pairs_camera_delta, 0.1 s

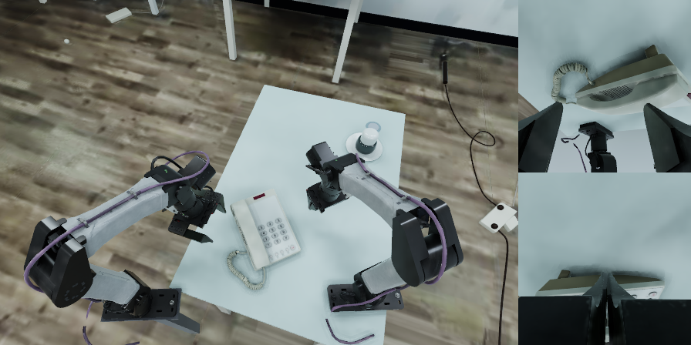R 165 103 903, 5 39 92, 40 84 -37, 0. L -127 149 844, 16 49 86, 36 -84 41, 87. Camera 905, -2 -54 -84

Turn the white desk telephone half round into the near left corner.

R: position x=-18 y=+30 z=-13 rotation rx=-2.9 ry=-4.2 rz=+3.4 | L: position x=-3 y=+1 z=+2 rotation rx=-0.2 ry=-1.2 rz=+0.5 grip=+1
